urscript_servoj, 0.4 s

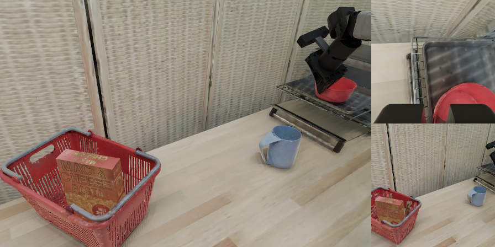R joints -36 122 115 -46 -4 -30, 421 -316 156, 53 -29 -80, -15 -96 25, 3. Camera 4 465 497, 72 -47 -51, -55 -84 1
servoj([-0.6258, 2.1313, 2.0055, -0.8091, -0.0755, -0.5265])
rq_move(244)

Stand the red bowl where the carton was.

servoj([-0.4900, 1.9382, 1.8291, -0.7905, -0.0975, -0.4905])
rq_move(255)
